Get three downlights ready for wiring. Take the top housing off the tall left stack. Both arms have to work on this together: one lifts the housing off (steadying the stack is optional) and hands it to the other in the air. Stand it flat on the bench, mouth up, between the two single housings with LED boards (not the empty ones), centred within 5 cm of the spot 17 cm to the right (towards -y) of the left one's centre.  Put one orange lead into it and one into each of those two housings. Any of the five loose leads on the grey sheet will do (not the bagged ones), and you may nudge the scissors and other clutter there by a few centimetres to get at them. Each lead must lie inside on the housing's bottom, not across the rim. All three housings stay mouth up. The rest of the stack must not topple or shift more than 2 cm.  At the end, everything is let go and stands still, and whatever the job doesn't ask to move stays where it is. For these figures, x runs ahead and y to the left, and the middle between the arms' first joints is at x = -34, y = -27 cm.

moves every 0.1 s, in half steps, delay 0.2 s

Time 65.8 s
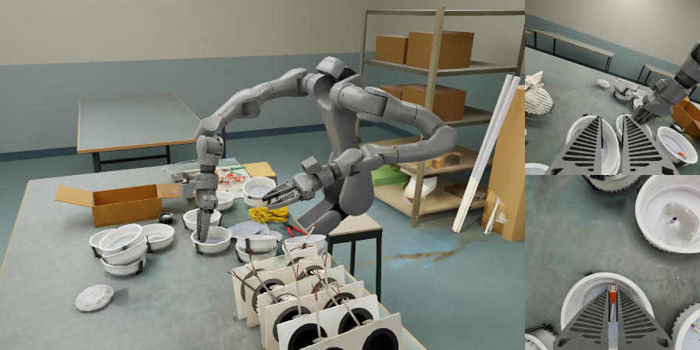C521 R444703626495597476453519586011e486606716 L500662614411534470460470586035e660612645

hold
hold
hold
R502502501500500500514
R502502501500500500512
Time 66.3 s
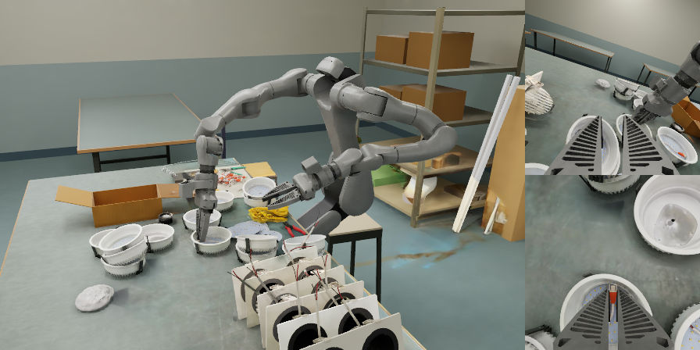C521 R443703626494597476454518587011e486606715 L500662614411534470460470586035e660612645

R497500501500500500507
hold
hold
hold
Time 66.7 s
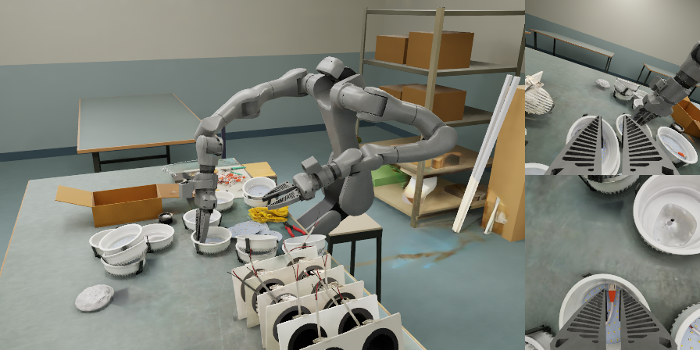C521 R443703626494597477454518587022e486606716 L500662614411534470460470586035e660612645

R502488501
R499478502
R497454503
R497440503
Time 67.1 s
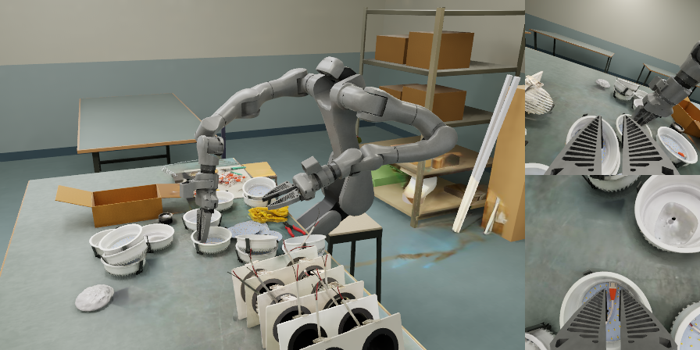C521 R444703626494597477453518586022e485605717 L500662614411534470460470586035e660612645

R492426510
R495416515
R491420520
R491430520
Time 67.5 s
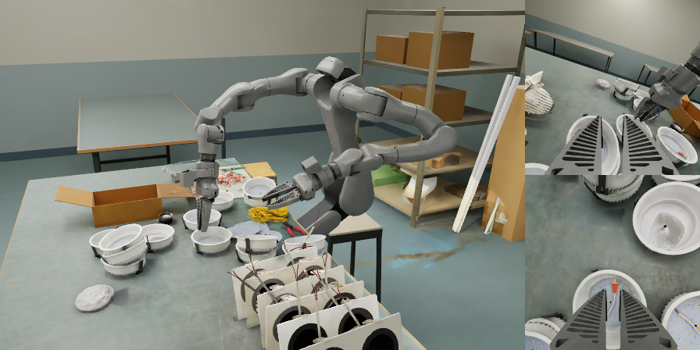C521 R445691628495597477453518586022e479600722 L500662614411534470460470586035e660612645

R491446518
R492458516
R493476508
R496488501e497484503
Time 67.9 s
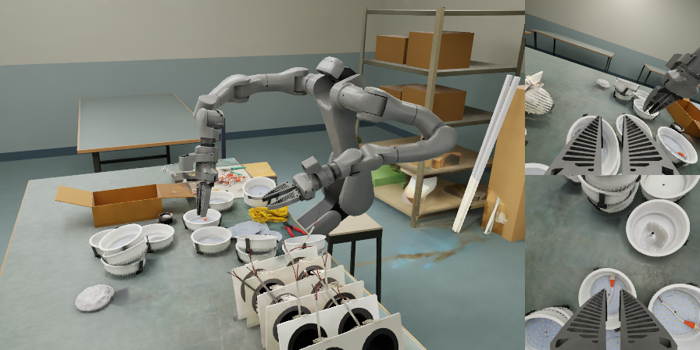C521 R444680632494597477453518586022e475593729 L500662614411534470460470586035e660612645

R499494497e498488499
R499492496
R501494496
R501494496
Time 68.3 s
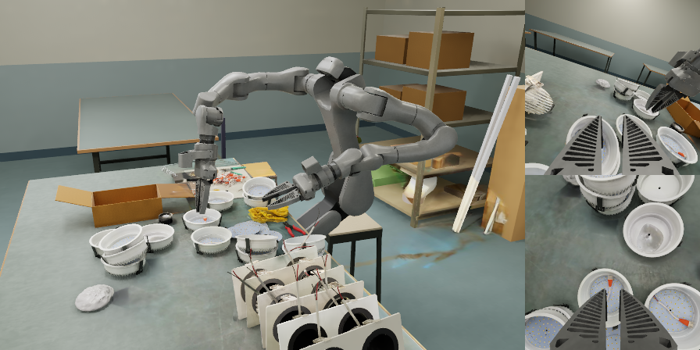C521 R443678633494597477453518587022e474591730 L500662614411534470460470586035e660612645

R499496497
R499498497
hold
hold
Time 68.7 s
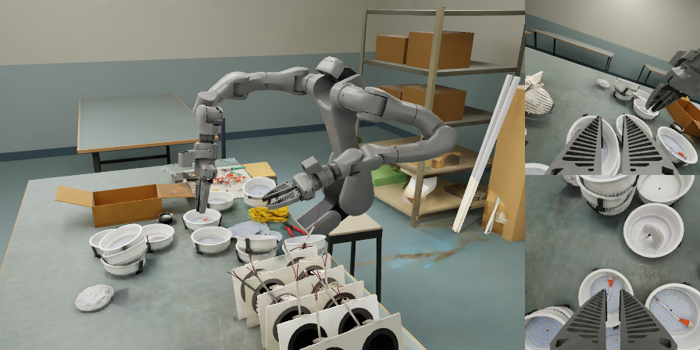C521 R443678633494597477453518587022e474591730 L500662614411534470460470586035e660612645

hold
hold
hold
hold
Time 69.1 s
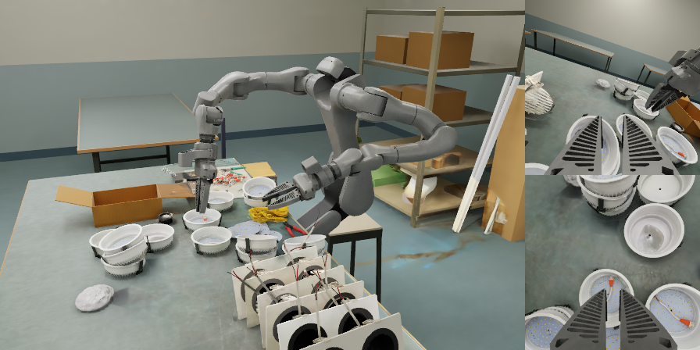C521 R443677632494597476453518587022e474591730 L500662614411534470460470586035e660612645

hold
hold
hold
hold
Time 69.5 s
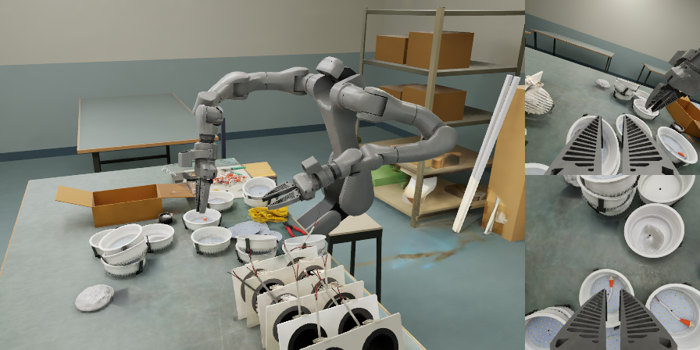C521 R443677632494597476453518587022e474591730 L500662614411534470460470586035e660612645

hold
hold
hold
hold
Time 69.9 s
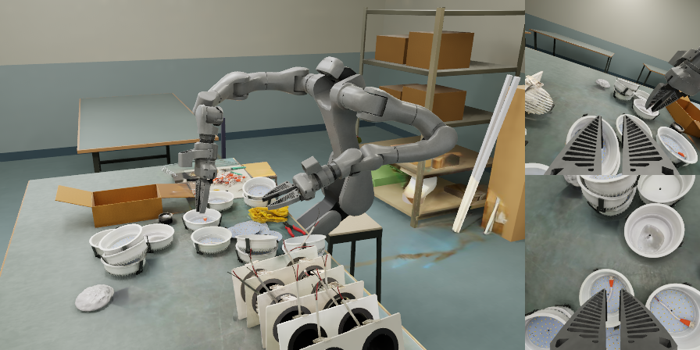C521 R443677632494597476453518587022e474591730 L500662614411534470460470586035e660612645

done
